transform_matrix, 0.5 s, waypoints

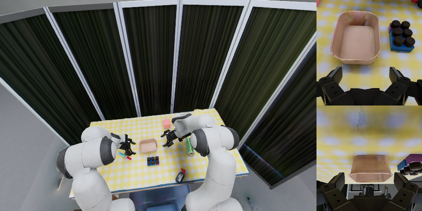R 514 -52 75, -7 79 -61, -100 -9 0, 85. L 465 189 72, 3 -68 -73, -99 -9 4, 85. Camera -71 -7 1138, 70 -2 -72, -7 -100 -3
right matrix: 0.054 -0.996 -0.073 0.514 -0.605 -0.091 0.791 -0.052 -0.795 0.002 -0.607 0.075; gripper: 0.085
left matrix: 0.097 -0.995 0.033 0.465 -0.723 -0.093 -0.685 0.189 0.684 0.043 -0.728 0.072; gripper: 0.085

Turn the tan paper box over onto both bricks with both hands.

right matrix: 0.053 -0.996 -0.076 0.513 -0.604 -0.092 0.792 -0.052 -0.796 0.004 -0.606 0.074
left matrix: 0.057 -0.996 0.071 0.486 -0.621 -0.091 -0.779 0.198 0.782 0.000 -0.623 0.076
